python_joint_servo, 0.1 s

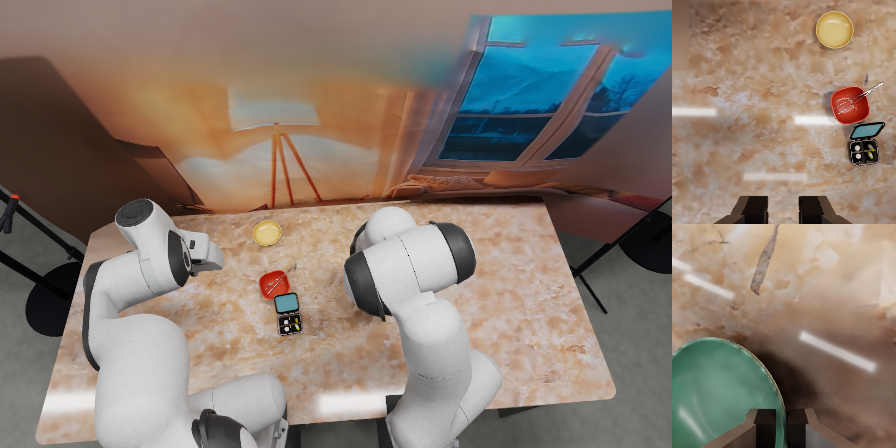R joints 35 24 -24 -149 65 152 -29, 366 -175 27, -11 25 -96, 39 -88 -27, 6. L joints 16 -36 4 -156 2 121 63, 322 341 325, 1 -2 -100, 2 -100 2, 16. Camera -99 -12 1235, 51 -1 -86, -5 -100 -2
right.servo_j([0.610, 0.414, -0.414, -2.596, 1.127, 2.655, -0.502])
right.gripper.move(0.006)
left.servo_j([0.277, -0.625, 0.077, -2.729, 0.030, 2.111, 1.097])
left.gripper.move(0.016)

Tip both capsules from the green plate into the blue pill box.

right.servo_j([0.610, 0.420, -0.411, -2.594, 1.137, 2.658, -0.508])
right.gripper.move(0.000)
left.gripper.move(0.018)
